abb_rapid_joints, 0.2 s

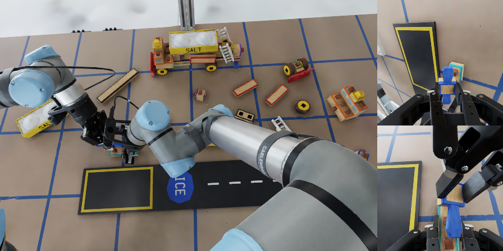R joints 124 -50 96 -155 -67 -51, 456 230 19, 1 49 -87, 100 -1 0, 31. L joints -79 -114 -100 -90 78 -78, 466 268 77, -49 -32 -81, 86 -6 -50, 31. Camera 197 -27 807, 40 4 -92, -3 -100 -6
T_ROB_R: MoveAbsJ [124.4,-50.1,96.4,-155.2,-66.8,-50.9], vmax, fine, tool0;
T_ROB_R: g_MoveTo 31.1;
T_ROB_L: MoveAbsJ [-79.0,-113.8,-99.6,-89.8,77.7,-77.6], vmax, fine, tool0;
T_ROB_L: g_MoveTo 30.8;

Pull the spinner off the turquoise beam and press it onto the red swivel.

T_ROB_R: g_MoveTo 47.9;
T_ROB_L: g_MoveTo 0.0;
